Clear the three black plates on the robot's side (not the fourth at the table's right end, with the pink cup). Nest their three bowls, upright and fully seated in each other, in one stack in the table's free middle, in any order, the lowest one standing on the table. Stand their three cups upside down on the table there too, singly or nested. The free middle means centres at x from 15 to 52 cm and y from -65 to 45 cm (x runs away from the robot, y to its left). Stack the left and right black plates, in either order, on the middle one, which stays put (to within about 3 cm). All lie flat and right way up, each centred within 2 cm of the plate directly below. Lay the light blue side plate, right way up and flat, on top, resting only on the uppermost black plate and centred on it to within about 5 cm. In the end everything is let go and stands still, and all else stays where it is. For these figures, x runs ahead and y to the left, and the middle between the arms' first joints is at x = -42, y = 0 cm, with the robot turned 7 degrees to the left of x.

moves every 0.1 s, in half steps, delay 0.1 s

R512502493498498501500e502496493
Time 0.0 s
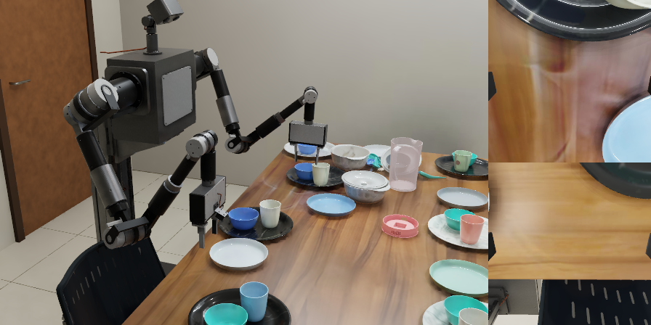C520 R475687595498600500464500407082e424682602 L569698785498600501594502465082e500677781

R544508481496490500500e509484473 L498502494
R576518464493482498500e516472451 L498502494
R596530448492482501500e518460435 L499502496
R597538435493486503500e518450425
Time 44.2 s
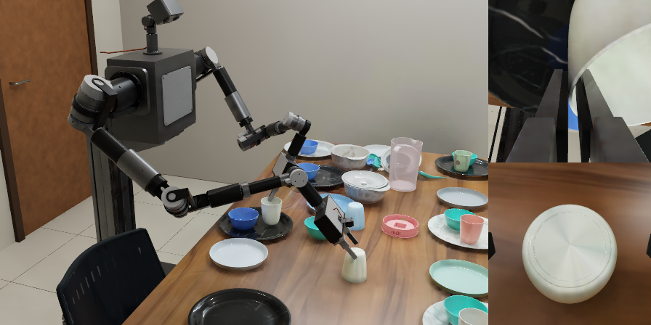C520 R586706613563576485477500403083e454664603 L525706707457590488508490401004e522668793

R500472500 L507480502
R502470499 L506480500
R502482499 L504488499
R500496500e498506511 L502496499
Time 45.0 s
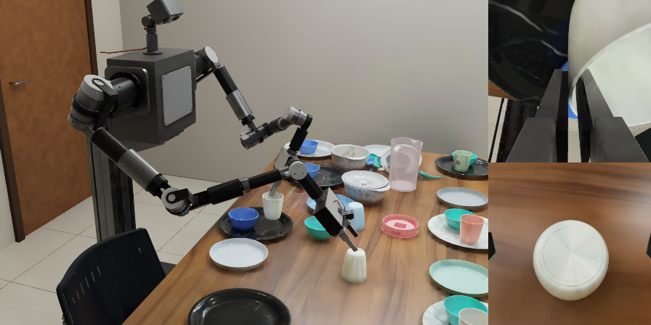C520 R586700613563576485477500403083e454664604 L527702708457590488508490401004e525666793

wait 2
L500496494495500504497e500500500
L500486477482502513497e501500504
L504468454466502524497e502498506
L516444434452498531497e504496505
L535418423436494535497e505496507
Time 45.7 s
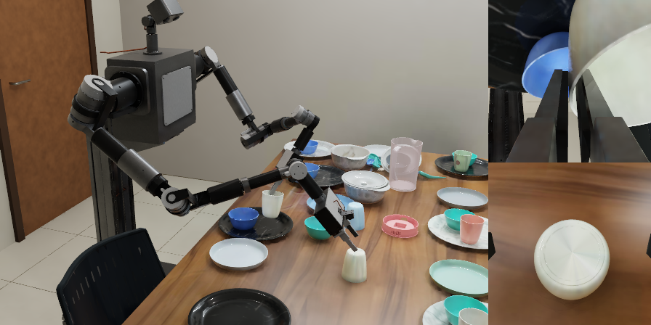C520 R586700613563576485477500403083e454664604 L527696699446579472509472404004e525665793

L560390417425486533497e503498507
L589368425420476531497e503498507
L617356442418468525497e503498507
L641354466422462521497e503498507
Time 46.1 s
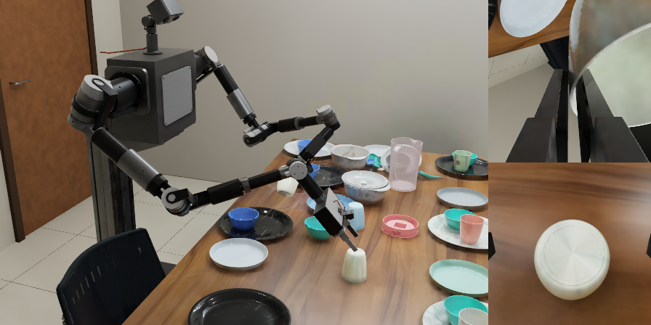C520 R586700613563576485477500403083e454664604 L541670682438534429531428438004e526665795

L648368491432460517497e502496506
L641390510444460515497e500500504
L612422519460466509497e500502504
L568456517476480505497e499500503
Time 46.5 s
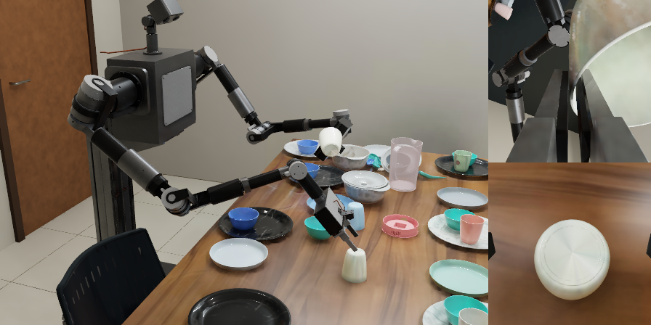C520 R586700613563576485477500403083e454664604 L571643680461488409551415490004e526664796

L524486508493494503497e500500500
L505498502
hold
hold
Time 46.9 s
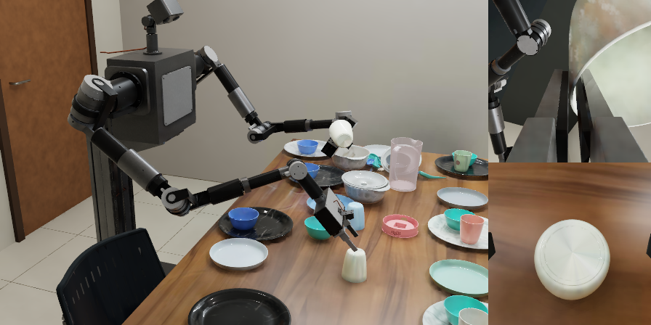C520 R586700613563576485477500403083e454664605 L577640682467481408553415499004e526664796

hold
R502494506508504499500e503498503
R506480526530512499500e510494509
R508458550555522503500e520486520
R510432576577528505500e528480530
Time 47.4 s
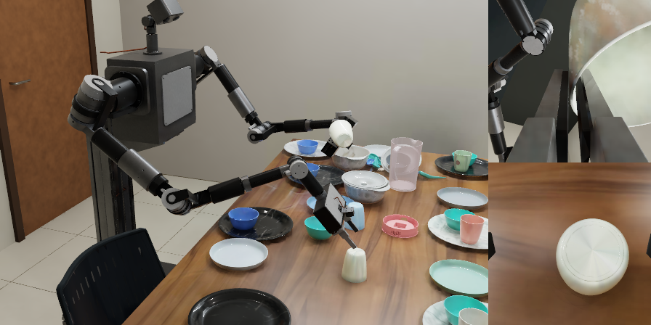C520 R586698618562578494471516406083e456663606 L577640682467481408553415499004e526664796

R512404598593530507500e532476533
R510378610603528512500e535470536
R503352608609522516500e536468538
R495336600605514518500e531468537
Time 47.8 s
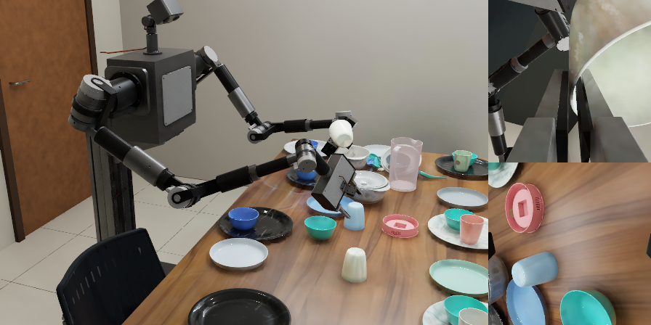C520 R588675639559572538450569448083e462658613 L577640682467481408553415499004e526664796

R488336582595506519500e528470534
R482348560583500515500e523474527
R483382539560498511500e514482520
R489428517535498508500e509488512
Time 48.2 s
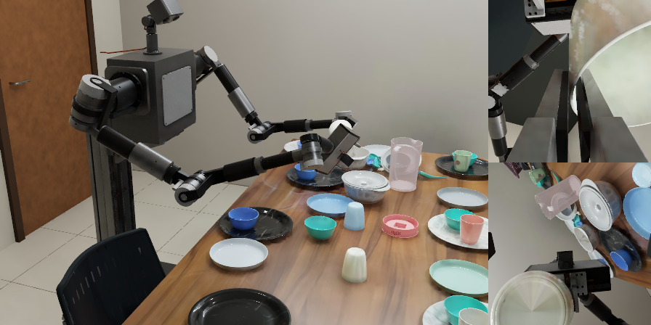C520 R585642655553540575438579502083e468652619 L577640682467481408553415499004e526664796

R498474505514500503500e504494505
hold
hold
hold
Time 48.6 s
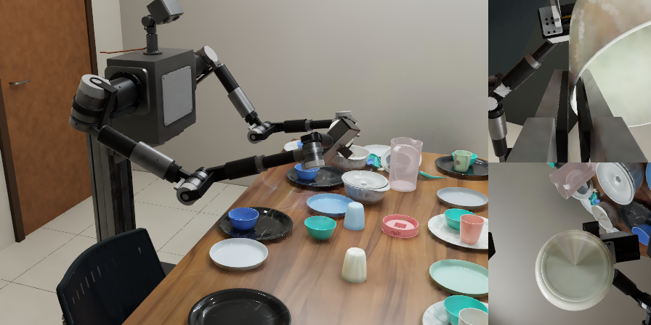C520 R584636657552532579436576510083e469651621 L577640682467481408553415499004e526664796

hold
R497498510
R494498519
R494500524
R496498523
R498498524
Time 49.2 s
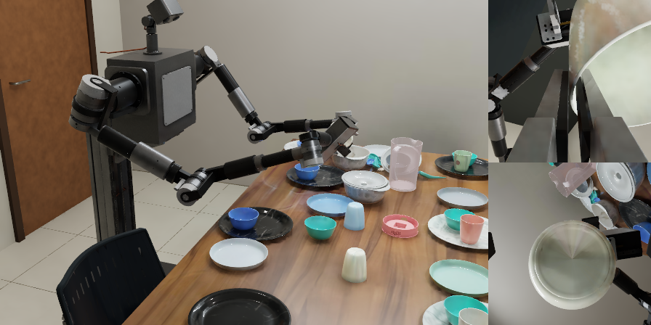C520 R583636660552532579436576511083e468652623 L577640682467481408553415499004e526664796

R498498524
R498498524
R501498525
R500498523
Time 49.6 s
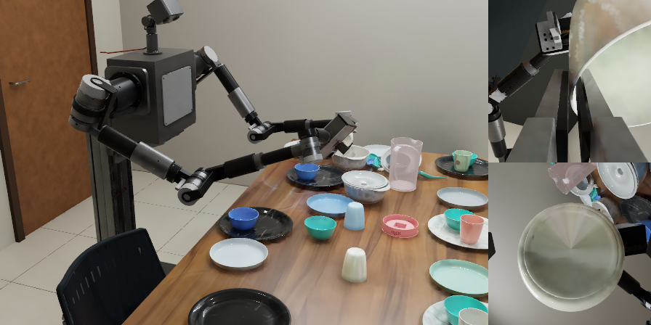C520 R583635665552532579436576511083e468653626 L577640682467481408553415499004e526664796

R500498523
R501500515
R499500509499498503463
R498500507499498503463
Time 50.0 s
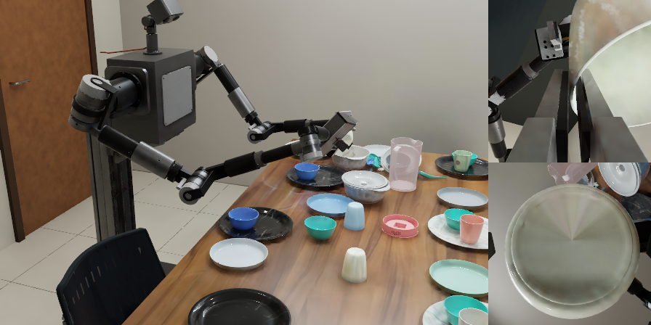C520 R583635669552533579436576511073e468653628 L577640682467481408553415499004e526664796

R501498502500500500482
R500500500500500500482
R499500503500500500482 L500498500500500500522
R500498500 L500498500500500500522
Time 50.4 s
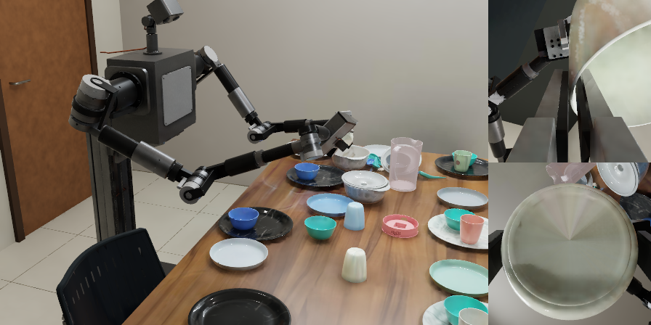C520 R583635670551533579435576510064e469652628 L577640682467481408553415499011e526664796

R501492491 L501490508500500500507
R499486481 L500482517
R499490487 L500488511
R501490485 L500488511
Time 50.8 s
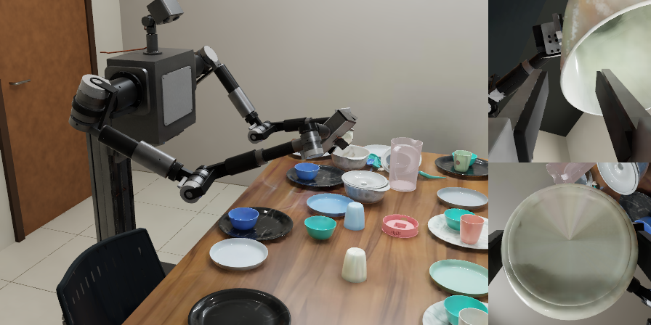C520 R583633669551533579435576510064e469651627 L577637684467481408552415499025e526665797

R500486478 L500482517
R501490485 L500488511
R499492487 L502488510500500500510
R499486481 L500482517500500500510
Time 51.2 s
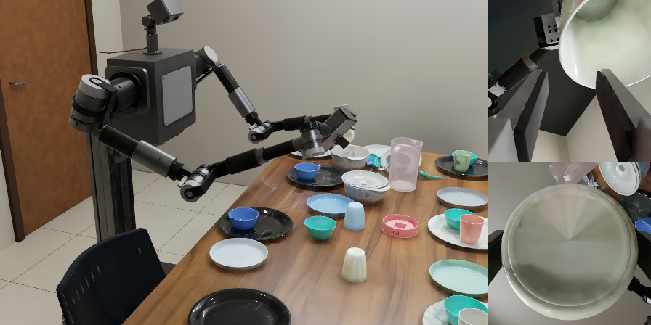C520 R583631665551533579435576510064e470650625 L578634686467481408553415499029e527665799

R501490485 L501488513
R500496496 L501498504
hold
hold
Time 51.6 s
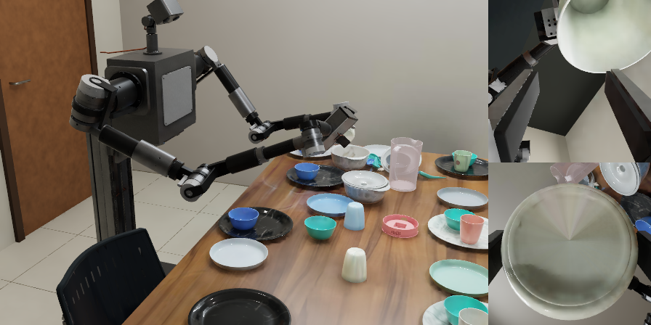C520 R583629663551533579435576510064e470649624 L578632688467481408552415499035e527665800

hold
R504510499495500498490e498504501
R510540498483500494490e494510500
R516578498465500488490e489520500
R519608495451500482490e484526498
R519632488438496479490e480532497
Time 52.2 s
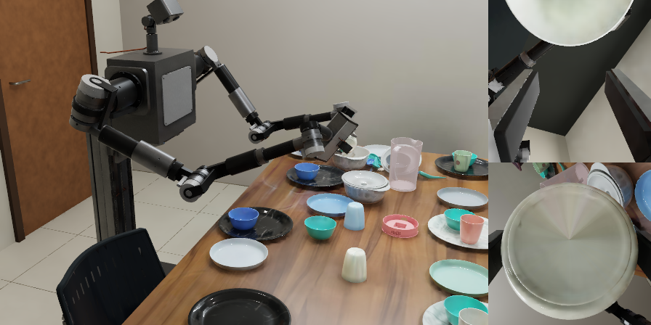C520 R586641663554544572441580495064e469651624 L578632688467481408552415499035e527665800

R516650481427488477490e478536498
R509658473419482478490e475536497
R505652468416476476490e471538496
R500642466414470477490e471538496
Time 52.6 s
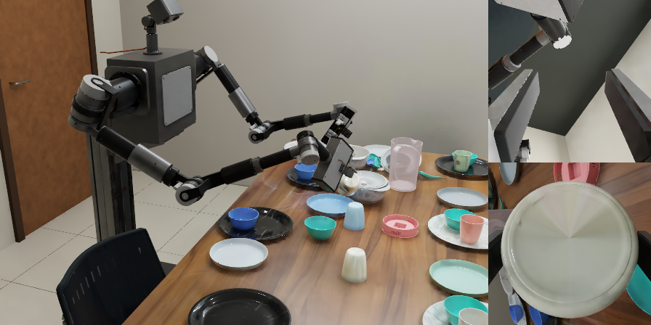C520 R589673657559568544459572444064e464659623 L578632688467481408552415499035e527665800

R493628464416466481490e470536494
R490608469423464484490e471534496
R491588476433466487490e473530497
R490568480443470490490e477524496
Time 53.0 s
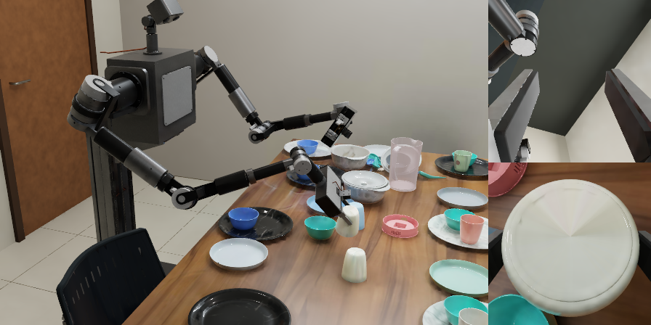C520 R589698650562577514488528405064e458666622 L578632688467481408552415499035e527665800

R491548488457476493490e483518496
R494528496475486497490e490510497
R497510499491496499490e496504500
hold
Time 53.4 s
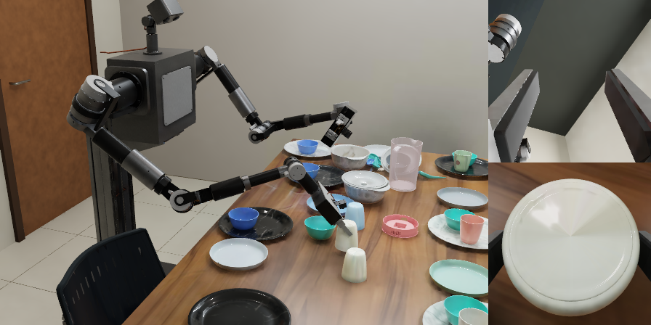C520 R587707648565576502503501400064e455669622 L578632688467481408552415499035e527665800

hold
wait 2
L502512512503500497500e497504508
L508552550512498493500e491516527
L520604604525494488500e481530557
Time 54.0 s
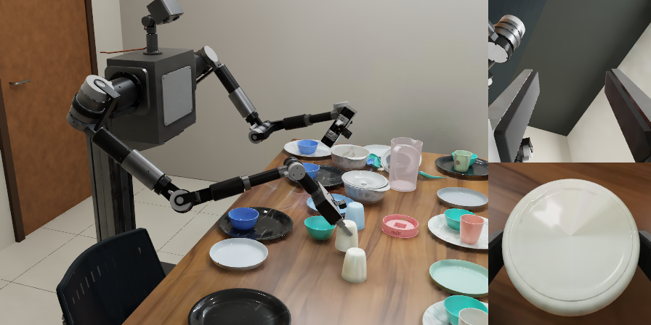C520 R587707648565576502503500400064e455669622 L578635691467484407551414497035e526666803

L526648657541492484500e472538579
L526680708556490485500e462540598
L521692751566488488500e454538610
L507686788574484493500e448532616
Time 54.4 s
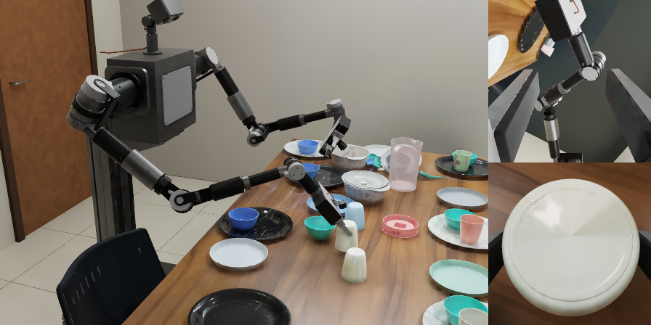C520 R587707648565576502503500400064e455669622 L582669729472521406542415468035e520673819

L490664816581480499500e444524618
L471626817579478506500e446512611
L456586799574478510500e450502600
L447546760563478513500e457498583
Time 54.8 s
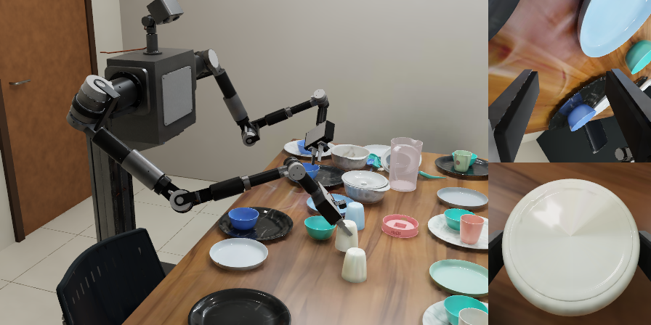C520 R587707648565576502503500400064e455669622 L578701795482571432550447432035e509678842

L452518694547482510500e467496560
L468504613527490505500e479496536
L489500538509496501500e492498514
L498500505
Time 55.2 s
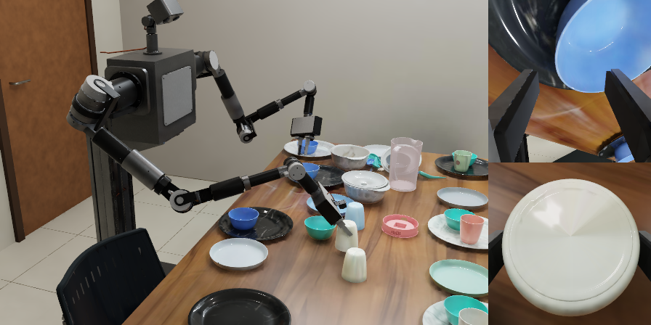C520 R587707648565576502503500400064e455669622 L570705831484587454561472426035e503677854

hold
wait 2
R500506500 L497510497
R500510500 L494520496
R498510501 L491524493499500503500
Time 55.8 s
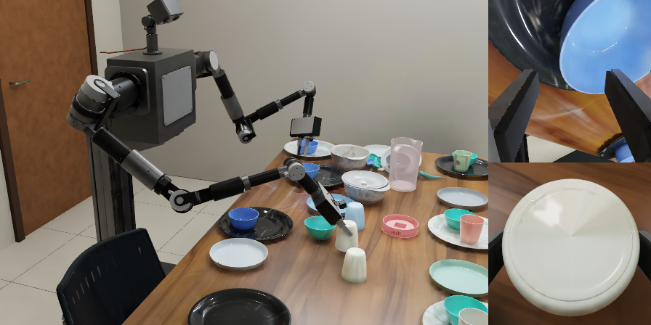C520 R587707648565576502503500400064e455669622 L569706831484587454561472426035e502677854

R500510500 L489526494
R500512500 L491524493
R500512500 L490524491501500502500
R500510500 L492524490
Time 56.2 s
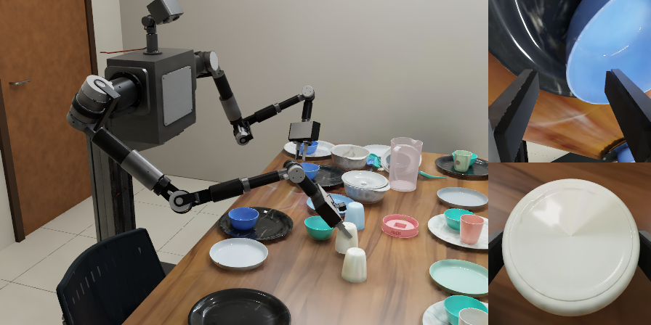C520 R587709648565576502503500400064e454670622 L568711829483587454561473426035e499679854

R500510500 L494524490499500503500
R500510500 L493524488
R498510501 L493522488
R500506500500498500519 L495512493501500502465
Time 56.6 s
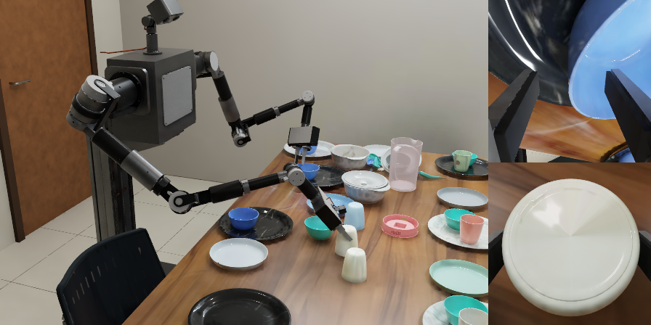C520 R587712647565576502503500400064e454670622 L567716827482587454562473426035e497681852

R500502500500498500519 L497504499501500502465
R500500500500500500506 L500502500500502500492
hold
hold
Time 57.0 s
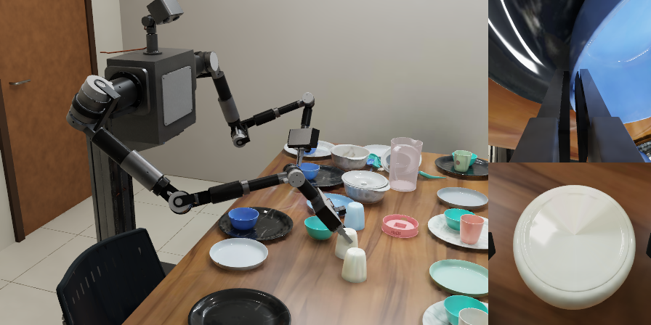C520 R587712648565576502503500400082e454670622 L566718826481587454562474426002e497681852

hold
R500488500 L500492500
R500476500 L500486500
R500472500e503498507 L500484500
R500472500e504498509 L500482500
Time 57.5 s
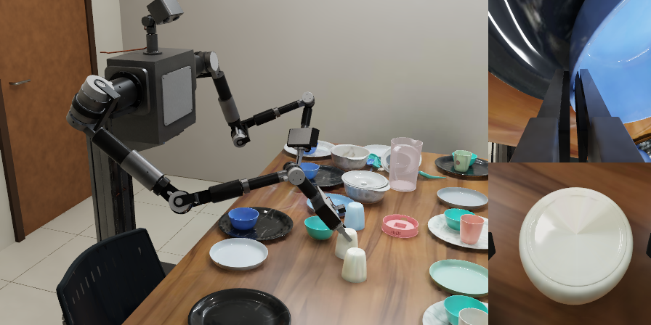C520 R587710647564576502503500400082e454670622 L565717826481587454561474425002e497681852

R502482499 L502490499
R501484502 L502490499
R500476500 L500486500
R502472499500500500460 L501484502
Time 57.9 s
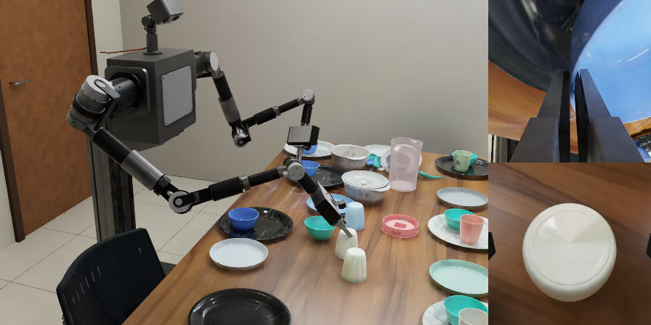C520 R587706647564577502503500400082e455669623 L565714826481587454561474425002e498681852

R502472499500500500460 L501484502
R503470501500500500479 L502484499
R500472500500500500489 L502482499
R500482500 L502490499
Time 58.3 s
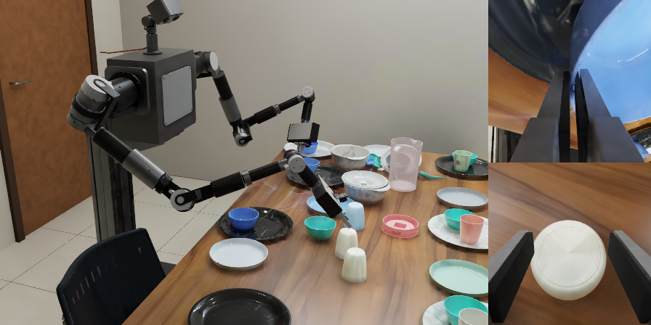C520 R587700647564577502503500400038e456668622 L565710826481587454561474425002e499680852

R502494499
Re498504511
Re498504511
hold
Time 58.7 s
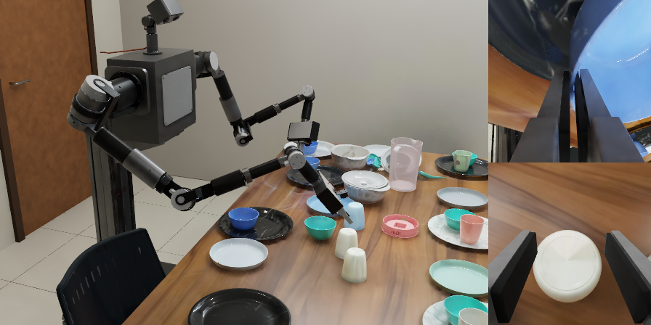C520 R588697647565576502503500400036e457667623 L566709826481587454561474425002e500680852

hold
hold
hold
R495500504e497504497
R480498516504494500500e490506485
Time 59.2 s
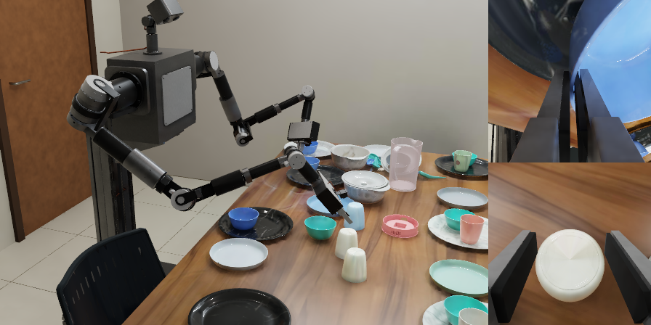C520 R587697647565576502503500400036e456668622 L566709826481587454561474425002e500680852

R459496533507484502500e482512469
R434498546507478506500e474514454
R410506560508472510500e468514444
R383514570509466512500e461514436
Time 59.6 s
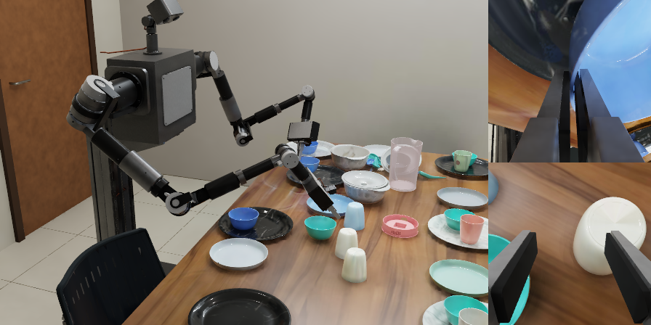C520 R576697657561578515517506402036e452670615 L566709826481587454561474425002e500680852

R355524575508462516500e455514432
R332530577508458521500e452512435
R321538568505458524500e453508439
R321534558505460524500e455506444
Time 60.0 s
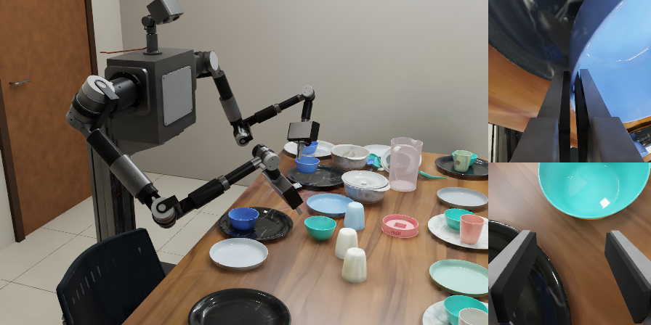C520 R543702675541583537544517412036e443673602 L566709826481587454561474425002e500680852

R339530538504466522500e458504452
R374524522502474516500e467502463
R423514512502484510500e481500479
R474506504500494504500e493500492
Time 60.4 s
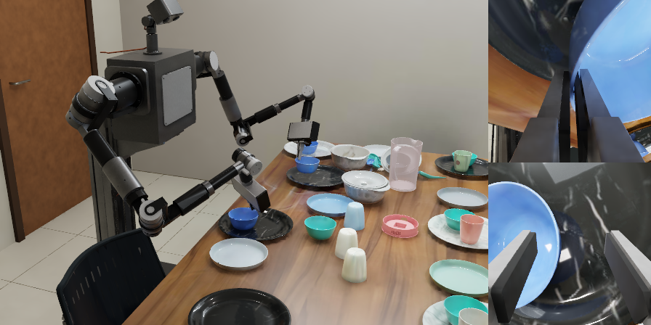C520 R511708683519587546560527425036e435673593 L566709826481587454561474425002e500680852

hold
hold
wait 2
L503500490e503500497
L512504459494504502499e511500485
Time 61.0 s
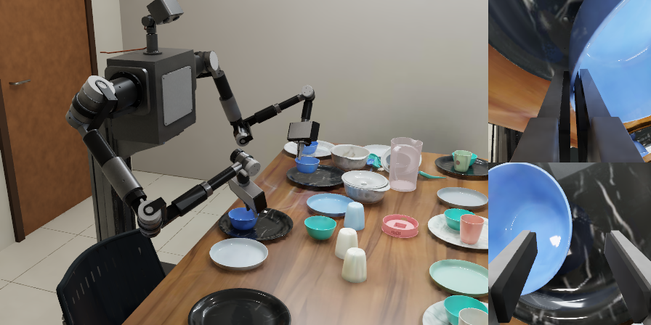C520 R509708683517587546560528425036e435673592 L566709826481587454561474426002e500680851

L522508419491508504499e527498470
L531508379488512502499e539494455
L533506344484518504499e551490444
L528502316485522506499e562482432
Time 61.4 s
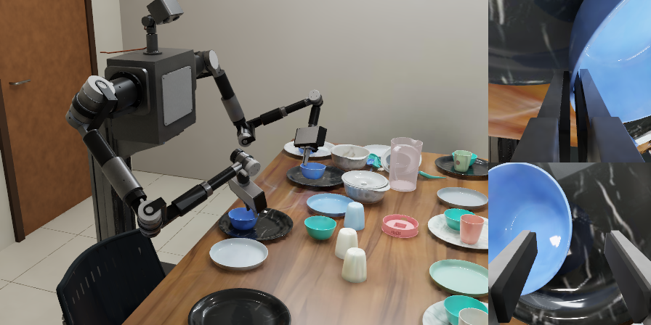C520 R509708683517587546561528425036e435673592 L571711806476583449557469423002e507678844

L520494295488524507499e567474423
L509484282490524506499e570464415
L499476278494526502499e571456406
L485474287497526499499e568446403
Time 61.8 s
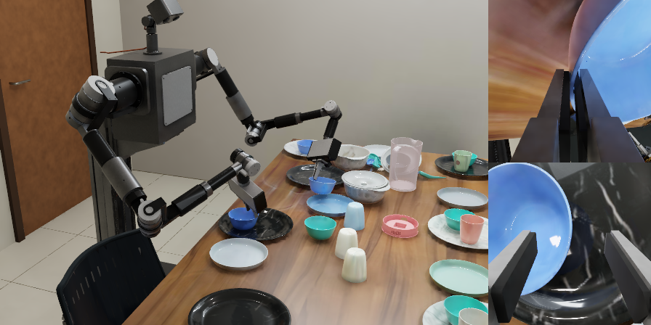C520 R509708683517587546561528425036e435673592 L575710761464577447545465418002e521672828

L474474296501524497499e564438403
L469474317507522495499e559430407
L466474337508520493499e552424407
L470478364509518490499e541424416
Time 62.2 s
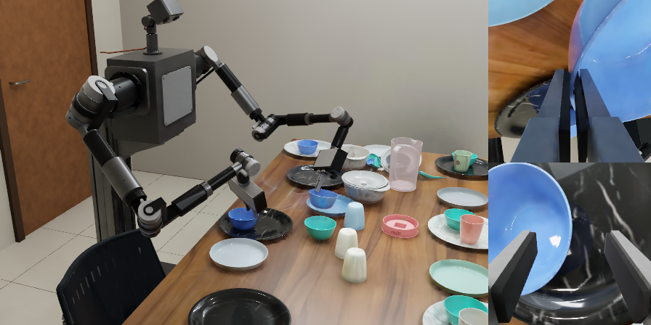C520 R509708683517587546561528425036e435673592 L570705719457578455530465411002e534659808

L475482390512514487499e533426423
L481488415512510487499e523436436
L488490434508508488499e517444449
L491494454507506491499e511458462
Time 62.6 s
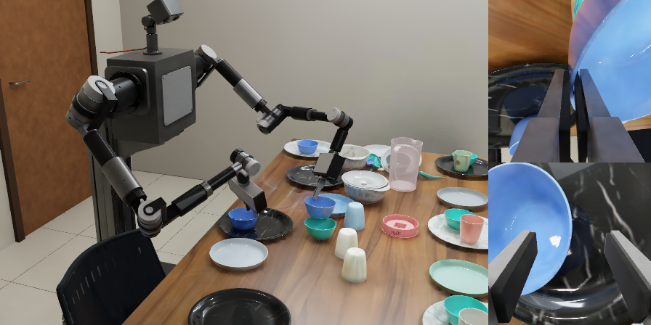C520 R509708683517587546561528425036e435673592 L565701696460585465519470406002e540645793

L497496475504504494499e505476479
L499498492e502492493
hold
hold
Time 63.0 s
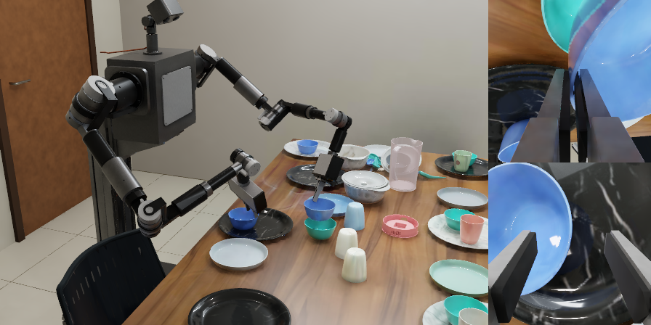C520 R509708683517587546561528425036e434673592 L565701692463587468516472405002e541640788

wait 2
R499508503 L500512500
R500518504502500499500 L500524500
R499512503 L500516500
R500512504 L498516501
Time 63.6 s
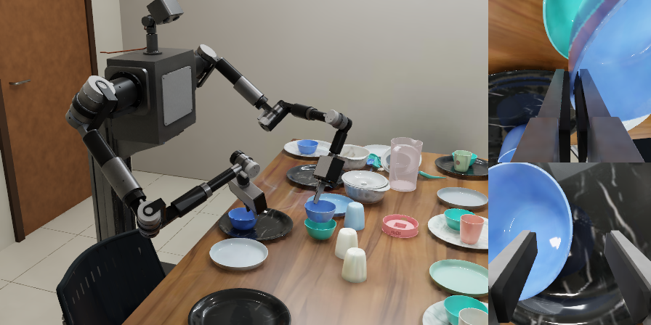C520 R509710684517587547561528426036e434674592 L565703692463587468516472405002e541641788

R500518506 L498524501
R499512503 L498516501
R500512504503500501500 L500516500
R501518508 L500526500
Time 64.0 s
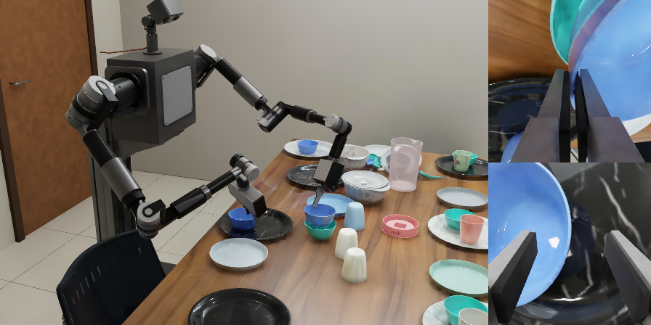C520 R509713685517586547561528426036e433675593 L565707692463587468516472405002e540642788

R500512506 L498516501
R500512506 L498516501
R501518508501500502500 L500524500
R500512506 L500516500
